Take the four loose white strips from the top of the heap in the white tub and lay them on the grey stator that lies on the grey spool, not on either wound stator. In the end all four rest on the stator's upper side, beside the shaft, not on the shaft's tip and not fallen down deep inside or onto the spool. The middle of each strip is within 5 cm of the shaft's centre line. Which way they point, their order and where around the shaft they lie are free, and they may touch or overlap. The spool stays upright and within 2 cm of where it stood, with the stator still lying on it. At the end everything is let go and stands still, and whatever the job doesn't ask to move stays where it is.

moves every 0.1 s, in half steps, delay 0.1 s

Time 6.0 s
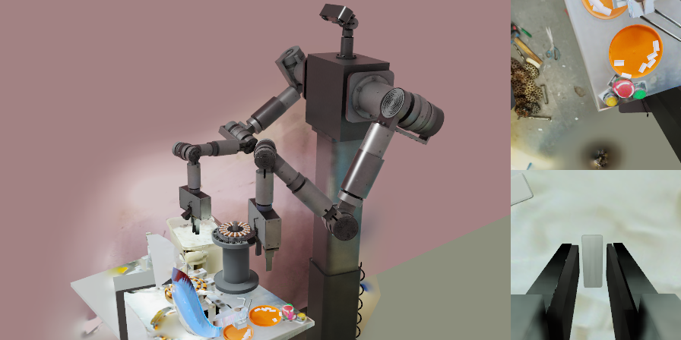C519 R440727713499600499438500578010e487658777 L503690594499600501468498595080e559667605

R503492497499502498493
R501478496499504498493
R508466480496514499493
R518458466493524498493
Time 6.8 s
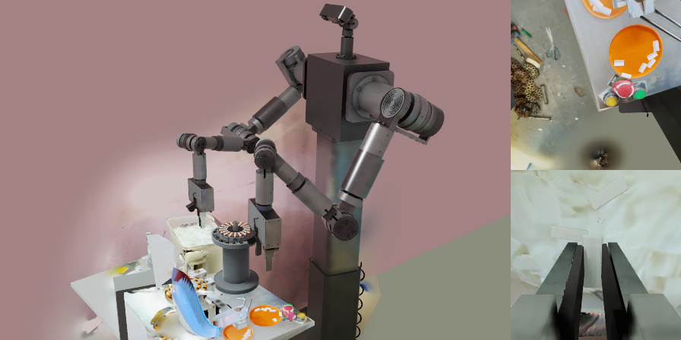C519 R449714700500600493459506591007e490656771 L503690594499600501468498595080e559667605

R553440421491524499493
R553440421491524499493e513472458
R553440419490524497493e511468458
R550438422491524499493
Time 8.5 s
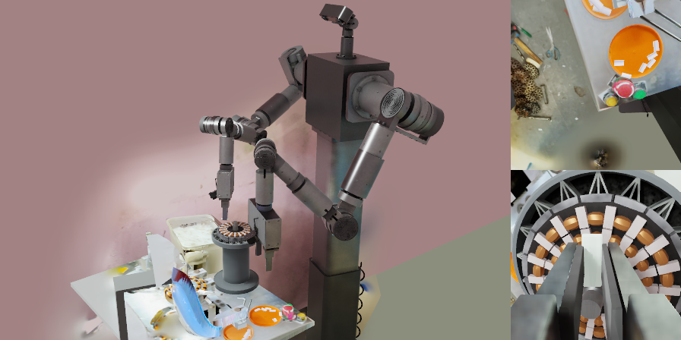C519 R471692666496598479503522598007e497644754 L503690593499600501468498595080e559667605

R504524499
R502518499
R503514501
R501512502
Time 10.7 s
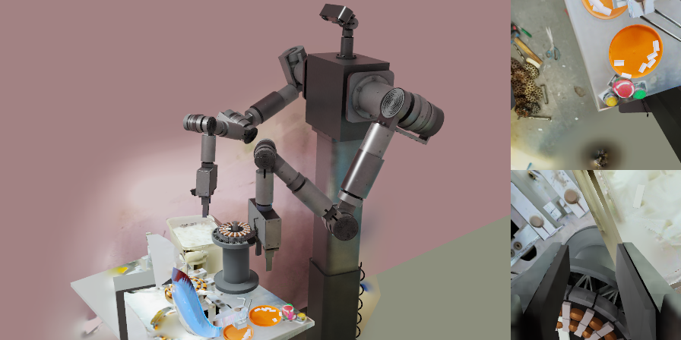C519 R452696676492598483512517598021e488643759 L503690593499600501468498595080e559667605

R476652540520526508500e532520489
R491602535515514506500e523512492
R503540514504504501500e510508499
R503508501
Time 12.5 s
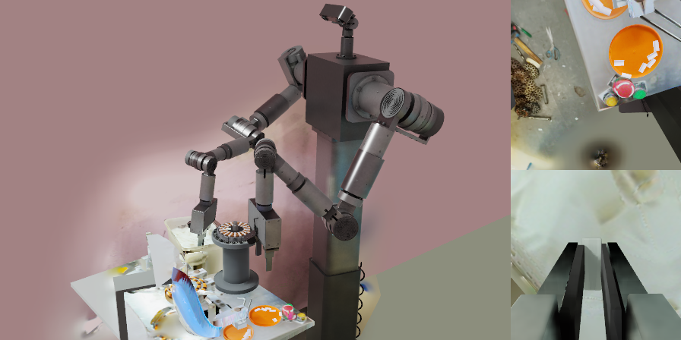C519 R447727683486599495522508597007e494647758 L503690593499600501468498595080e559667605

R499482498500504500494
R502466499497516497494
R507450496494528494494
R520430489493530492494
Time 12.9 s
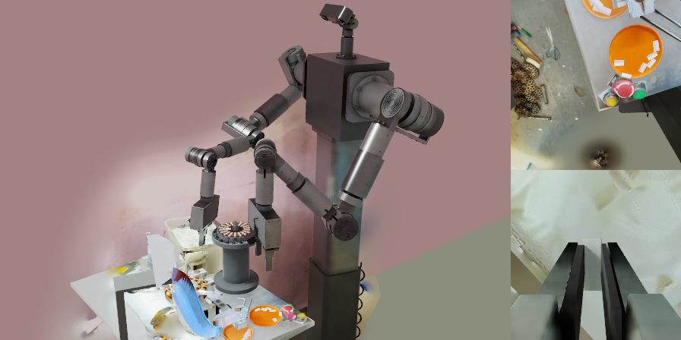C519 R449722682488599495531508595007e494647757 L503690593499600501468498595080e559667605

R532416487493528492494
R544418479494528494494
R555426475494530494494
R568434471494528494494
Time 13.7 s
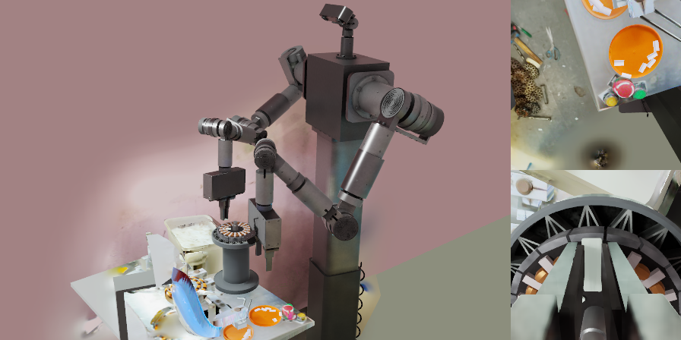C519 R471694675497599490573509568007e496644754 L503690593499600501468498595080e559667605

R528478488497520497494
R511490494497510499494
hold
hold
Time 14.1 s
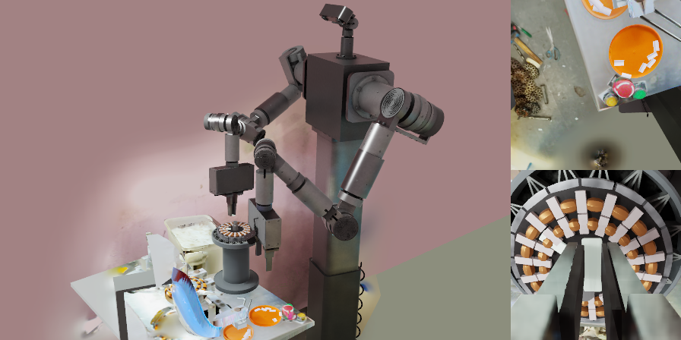C519 R477690673498599488580509559007e495643753 L503690593499600501468498595080e559667605

hold
R501510502
R500520500
R498524501
R499524503
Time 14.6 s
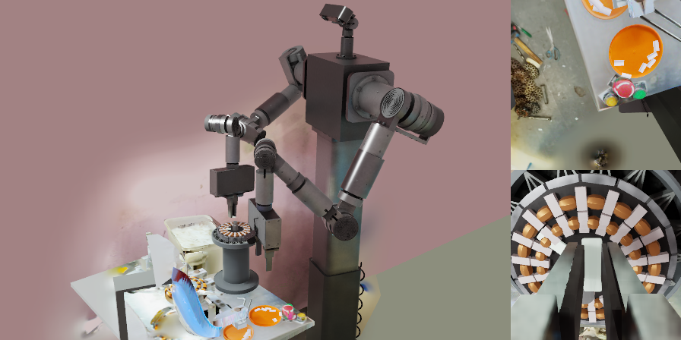C519 R477692672498599487580509560007e496644754 L503690593499600501468498595080e559667605

R501526502
R501526502
R501518502
R501510502
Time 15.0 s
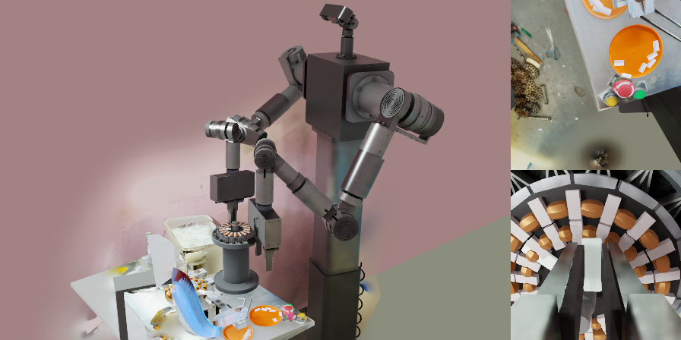C519 R477696672498599487580509560007e497646755 L503690593499600501468498595080e559667605

R500504500502500499514
R500502500500500500514
R498494501
R495486504
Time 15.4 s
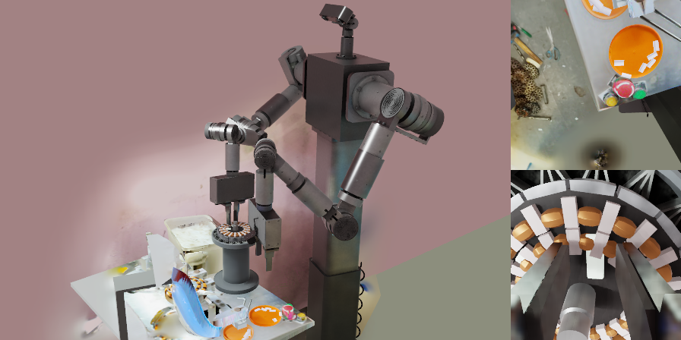C519 R477697672498599488580509560021e496646755 L503690593499600501468498595080e559667605

R472470522
R450456538
R462472525
R487494506
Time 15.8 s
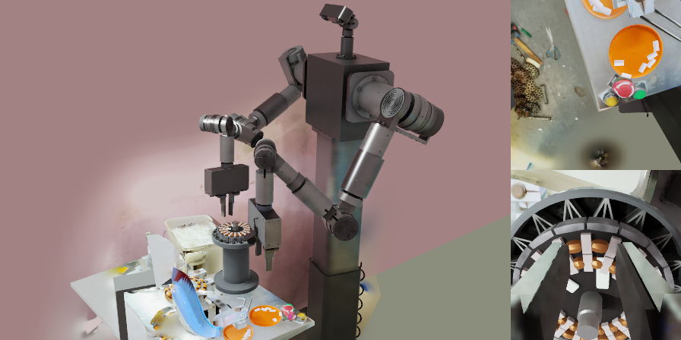C519 R471691677498599488580509560021e493645757 L503690593499600501468498595080e559667605

R498500501
hold
R492508503502498499500e498498501
R472528512504492501500e494502506
R450552526504484501500e489508517
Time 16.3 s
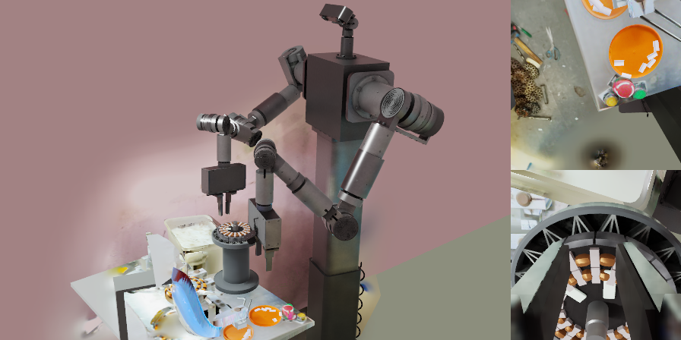C519 R469693678498599489579508561021e491645758 L503690593499600501468498595080e559667605

R432572542506478500500e483512525
R422586558511476501500e480512528
R419592567511476501500e481512530
R424590574510476499500e481512532
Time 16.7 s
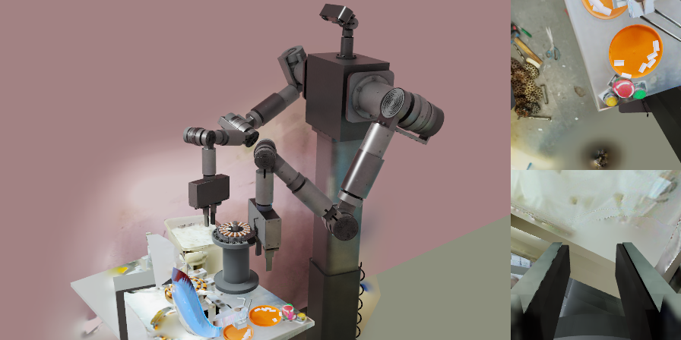C519 R454708687498600494565506575021e488647762 L503690593499600501468498595080e559667605

R436582572510478499500e482510529
R451564561508484499500e487508523
R471540539504490499500e492506515
R491516518e498504507
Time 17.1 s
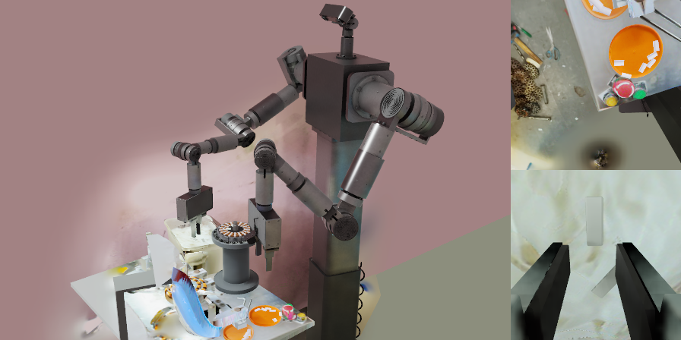C519 R442723699499600499553501585021e485648767 L503690593499600501468498595080e559667605

R499502504
hold
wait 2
R494508500
R487514498500498500500
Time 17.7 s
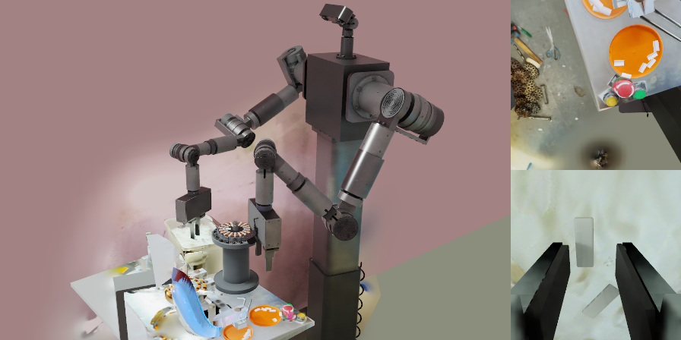C519 R441725701499600500552501585021e485649768 L503690593499600501468498595080e559667605

R494514500
R498508501
R503506501500500500489
R505506503500500500489
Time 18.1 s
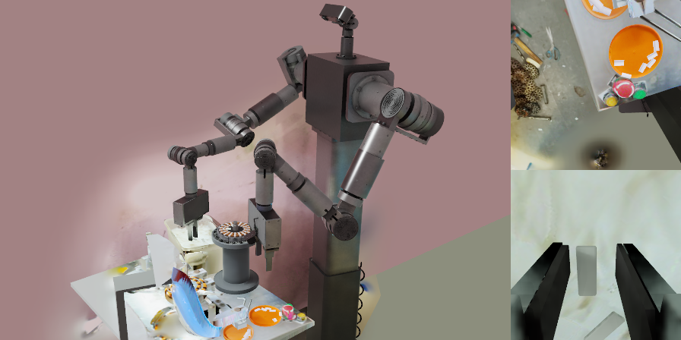C519 R439727702499600500552500586017e484648768 L503690593499600501468498595080e559667605

R503504503500500500486
R503502501500500500489
R499492498500502500493
R498482494500504500493
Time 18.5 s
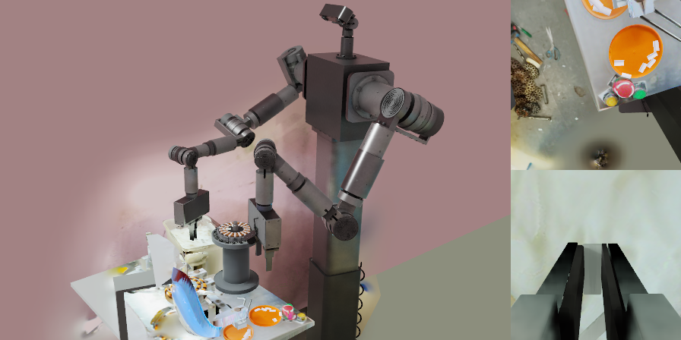C519 R439727702499600500552501586007e484649768 L503690593499600501468498595080e559667605

R507464489497514499493
R516452486496522499493
R538444470496524499493
R560442459496526499493
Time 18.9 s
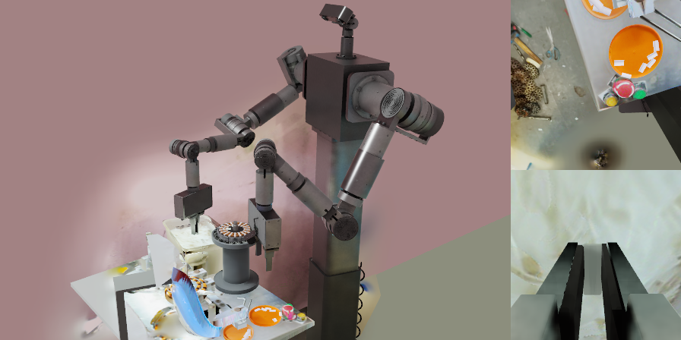C519 R442719699500600498562502578007e485649767 L503690593499600501468498595080e559667605

R569442449494524500493
R571448448493524498493
R573448448495524497493
R573446448496524499493
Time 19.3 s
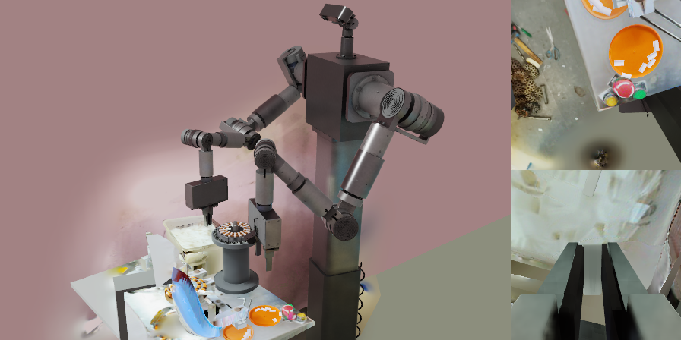C519 R456707690500600495577503563007e491650763 L503690593499600501468498595080e559667605

R574444445494524500493
R574446445493524498493
R567452454495524497493
R560456459496524499493
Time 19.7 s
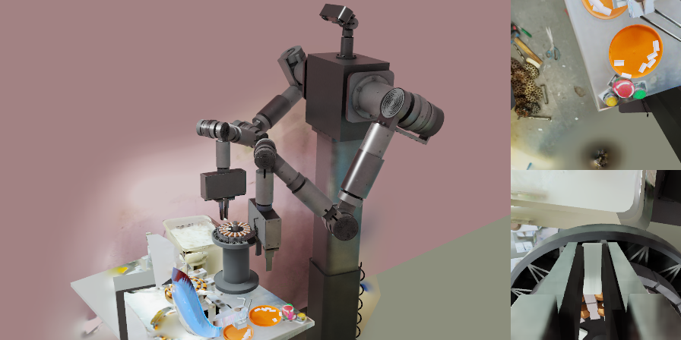C519 R471696680499600491589504546007e498648756 L503690593499600501468498595080e559667605

R540468469496520501493
R521478480496516501493
R511488490498508501493
R502496499
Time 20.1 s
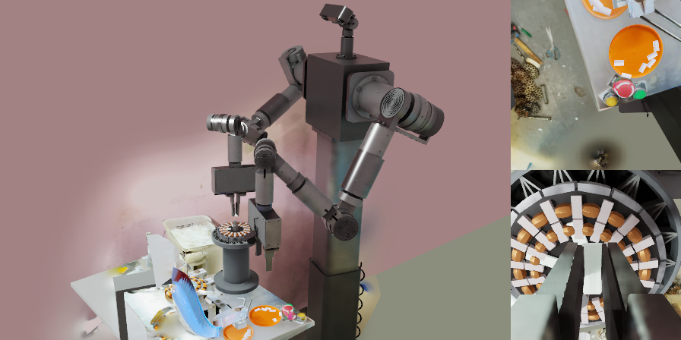C519 R480690674499599489595505532007e497645754 L503690593499600501468498595080e559667605

hold
hold
hold
R505508496
R509516495
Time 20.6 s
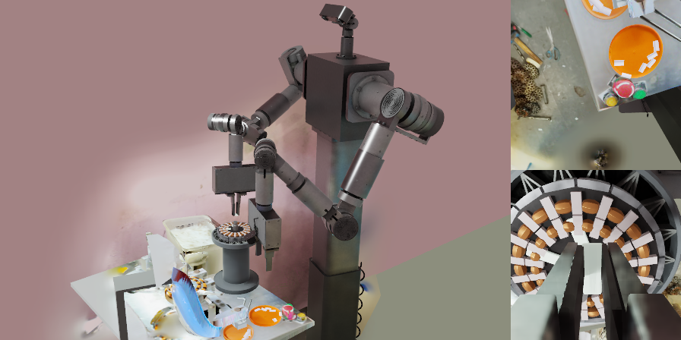C519 R480690674498599488594505532007e496645754 L503690593499600501468498595080e559667605

R509520495
R507520496
R506520498
R504520499
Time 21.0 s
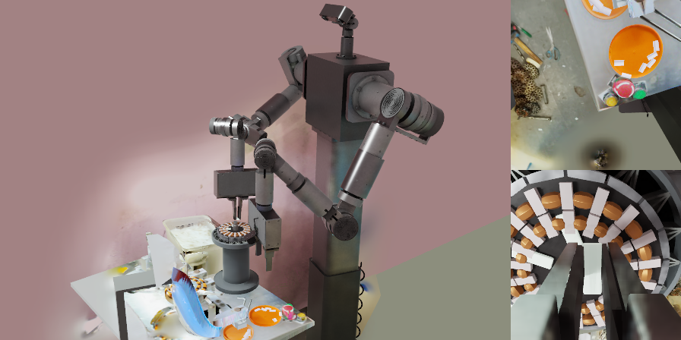C519 R481694673498599488594506533007e497646754 L503690593499600501468498595080e559667605

R502518499
R502514499
R502510499
R501510502
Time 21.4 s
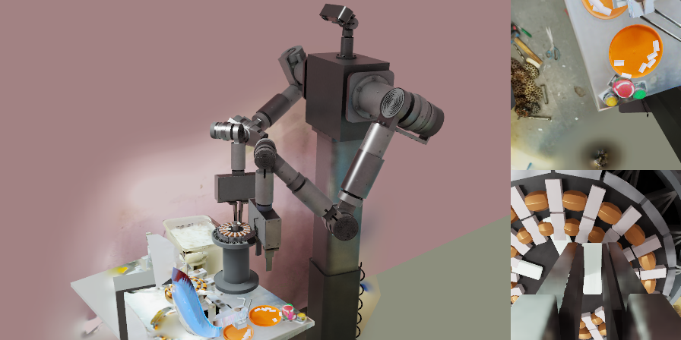C519 R482697672498599488594506532007e498647755 L503690593499600501468498595080e559667605

R501506502500500500514
R500502500500500500513
R498496501
R498490501
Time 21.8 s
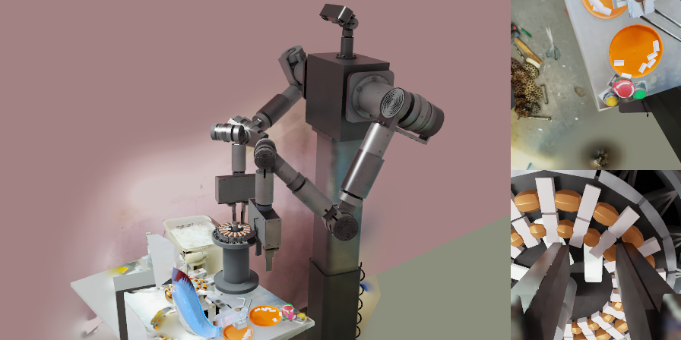C519 R482698672498599488594505532020e498647755 L503690593499600501468498595080e559667605

R480476515
R463462527
R450462534
R449462536
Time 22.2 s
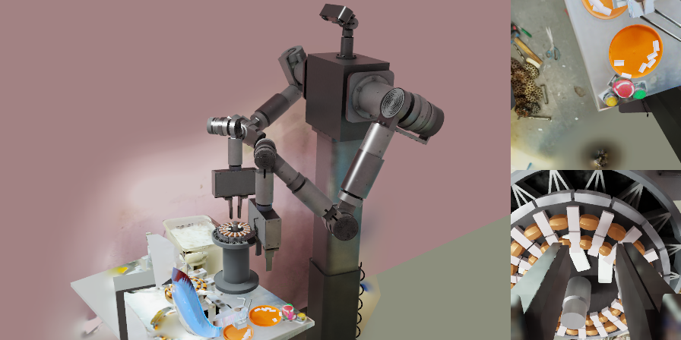C519 R478693676499599489594505533020e495646756 L503690593499600501468498595080e559667605

R469480521
R489496504
hold
hold
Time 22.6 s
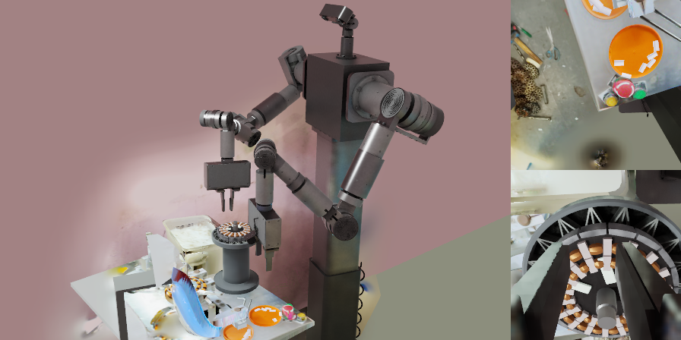C519 R472689680498599488594506532020e491646759 L503690593499600501468498595080e559667605

R483518506502502499500e499504504
R440566522506504498500e499514515
R403622552510504499500e498526526
R397658583514504497500e497532535
R418652595516502497500e498530532
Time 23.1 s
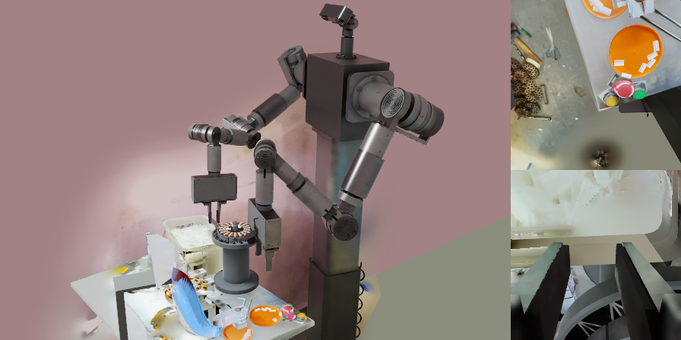C519 R458706686498600493595505532020e490648762 L503690593499600501468498595080e559667605

R454604575513502496500e499518522
R486544534505502496500e499506509
R498508507
hold
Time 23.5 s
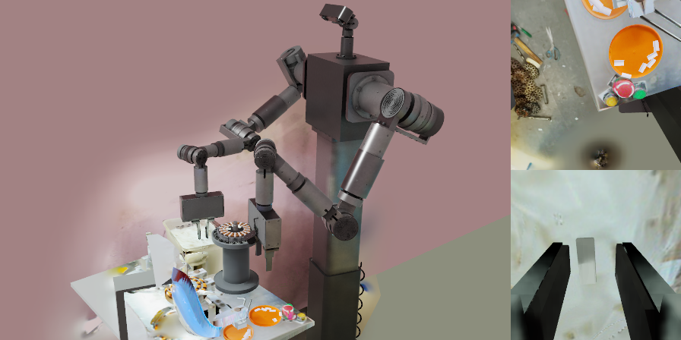C519 R449725698500600500595500531020e490652766 L503690593499600501468498595080e559667605

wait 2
R498506494500494500500
R497512491500486500500
R498512494500492500500
R499510498
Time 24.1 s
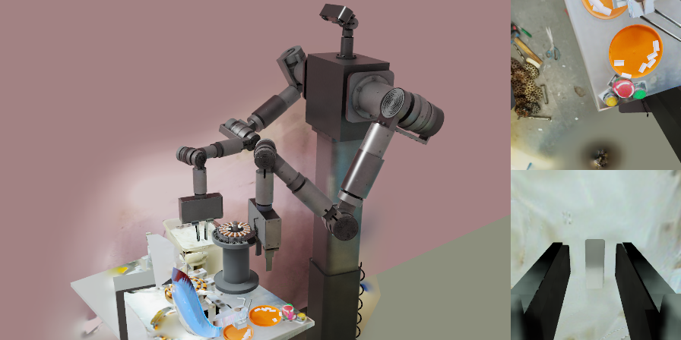C519 R448726698500600500593500536020e490652766 L503690593499600501468498595080e559667605

R503508503502500499490
R506504504502500499490
R503502503500500500486
R501502502500500500488
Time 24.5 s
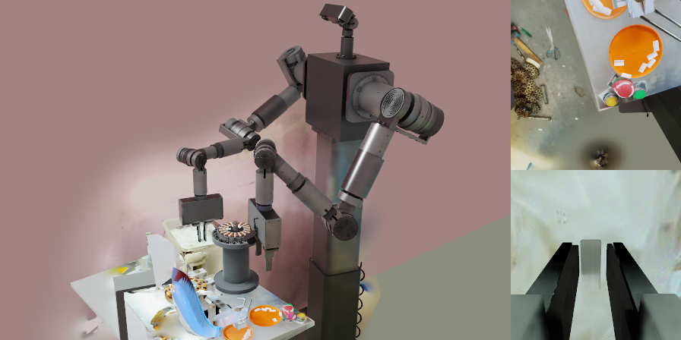C519 R448727698500600500593500537010e490651765 L503690593499600501468498595080e559667605

R501502502500500500493
R500500500500500500493
R500502500500500500493
R499492498500498500493
R497480497498496501493
R501458491494486502493
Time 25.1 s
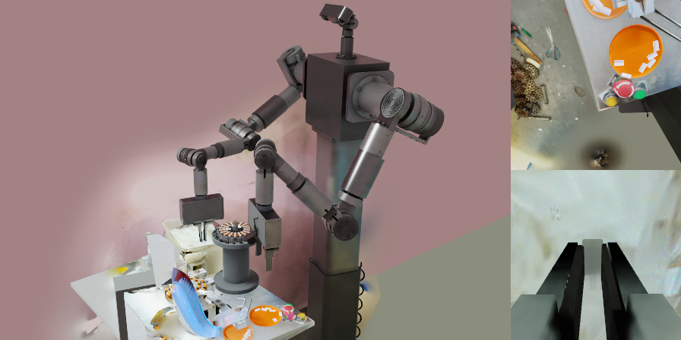C519 R449726697500600500593500538007e490652766 L503690593499600501468498595080e559667605

R507444489491476505493
R520426478489474506493
R533414468491476503494
R545416453489474504493
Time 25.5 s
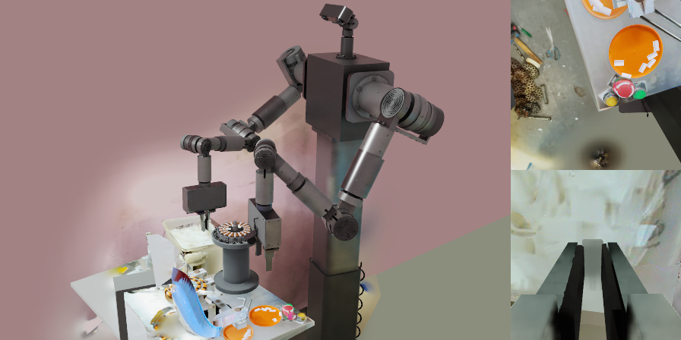C519 R453711694498600493584506554007e490653767 L503690593499600501468498595080e559667605

R555422445489474506493
R564430440489474506493
R569436435489472506494
R569440435491474503494e510476467
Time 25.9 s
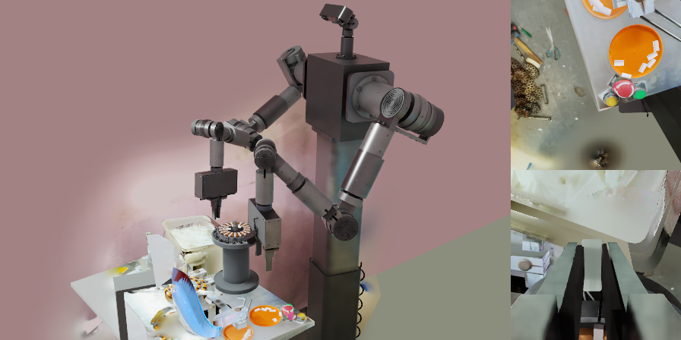C519 R466696681496599485571513569007e493650762 L503690593499600501468498595080e559667605

R571440434491474503493e510472467
R560446442489472506494
R556452447489472506493
R542466462491478505494
